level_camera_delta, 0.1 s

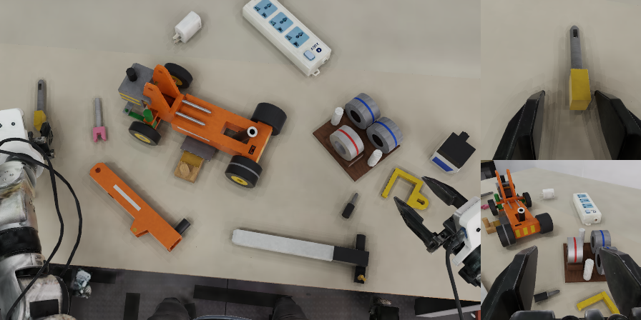R 243 775 211, -60 20 78, 79 0 61, 48. L -353 913 370, -10 57 82, 99 -1 13, 40. Camera 935, 0 95 32, 100 0 0

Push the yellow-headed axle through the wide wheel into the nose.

R500500500 L504507508500502501498
